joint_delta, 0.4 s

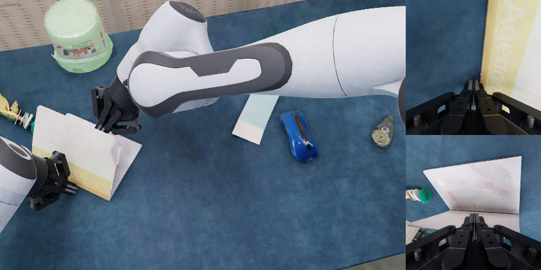R joints -30 59 61 -107 -15 145 30, 556 128 103, -16 62 -77, -78 -56 -29, 1. L joints 10 20 -8 -139 -43 153 -57, 476 226 24, 3 -36 -93, 80 -55 24, 1. Camera 119 3 859, 45 -10 -89, -21 -98 0

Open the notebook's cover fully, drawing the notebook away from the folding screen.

R495503504503504490497499 L500500500500500500501499
